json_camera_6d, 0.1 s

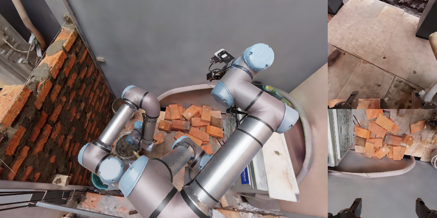R 269 -147 733, 1 -1 100, -100 4 1, 88. L -156 348 1442, 16 71 69, -94 32 -12, 88. Camera 1615, -1 -49 -87
{"right": {"position": [0.269, -0.147, 0.733], "rotation": [0.041, 0.999, 0.011, -0.999, 0.040, 0.007], "gripper": 0.088}, "left": {"position": [-0.156, 0.348, 1.442], "rotation": [0.309, 0.624, -0.718, -0.938, 0.325, -0.121], "gripper": 0.088}}

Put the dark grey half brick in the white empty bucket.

{"right": {"position": [0.269, -0.147, 0.733], "rotation": [0.041, 0.999, 0.011, -0.999, 0.040, 0.007], "gripper": 0.088}, "left": {"position": [-0.051, 0.355, 1.496], "rotation": [0.070, 0.605, -0.793, -0.992, 0.126, 0.009], "gripper": 0.088}}
